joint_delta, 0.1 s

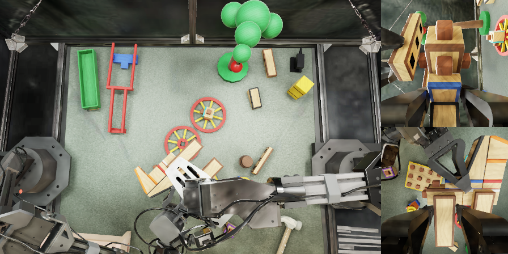R joints 5 16 -19 -3 90 -39, -26 -17 234, 2 6 -100, 69 72 6, 31. L joints -32 37 3 80 104 -35, -20 30 187, 97 -24 0, 2 8 -100, 31. Camera 14 -3 861, 15 1 -99, 1 -100 0

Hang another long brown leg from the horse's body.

R499500495499505501469 L500500500500500500469
